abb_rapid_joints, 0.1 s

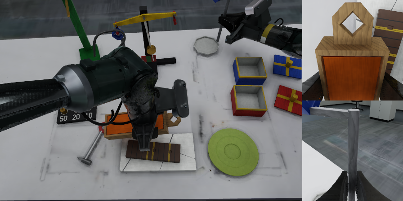R joints -8 138 -90 -68 -57 41, 588 -217 107, 72 67 -17, 68 -73 -1, 9. L joints -49 101 -70 4 55 36, 244 33 102, 11 -3 -99, -99 -2 -11, 59. Camera 17 -2 569, 52 5 -85, -2 -100 -7
T_ROB_R: MoveAbsJ [-8.2,138.2,-89.6,-68.2,-57.1,41.1], vmax, fine, tool0;
T_ROB_R: g_MoveTo 8.9;
T_ROB_L: MoveAbsJ [-49.4,101.0,-69.8,3.6,54.8,35.8], vmax, fine, tool0;
T_ROB_L: g_MoveTo 59.1;

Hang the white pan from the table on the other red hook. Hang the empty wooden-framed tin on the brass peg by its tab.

T_ROB_R: MoveAbsJ [-8.6,139.5,-90.7,-69.4,-57.7,41.0], vmax, fine, tool0;
T_ROB_R: g_MoveTo 0.0;
T_ROB_L: MoveAbsJ [-43.1,94.5,-61.6,2.0,44.1,35.0], vmax, fine, tool0;
T_ROB_L: g_MoveTo 48.7;
